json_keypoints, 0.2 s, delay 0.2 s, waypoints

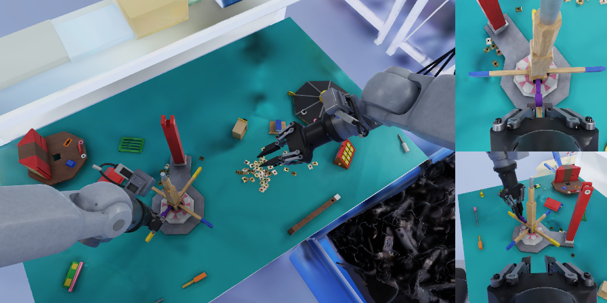R 466 -103 243, 0 72 -69, 100 3 3, 23. L 405 160 82, 19 -17 -97, -65 -76 1, 11. Camera 167 11 906, 45 -5 -89, -12 -99 0
{"right": {"points": [466.7, -190.5, 326.1, 445.1, -104.0, 242.9, 487.8, -102.9, 244.0]}, "left": {"points": [382.8, 180.2, 197.7, 394.8, 147.6, 81.8, 415.2, 171.5, 81.5]}}

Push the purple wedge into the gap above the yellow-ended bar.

{"right": {"points": [466.4, -191.4, 325.9, 445.3, -104.4, 243.1, 488.6, -103.7, 244.1]}, "left": {"points": [392.0, 175.7, 197.9, 407.0, 147.2, 81.8, 420.3, 162.1, 81.6]}}
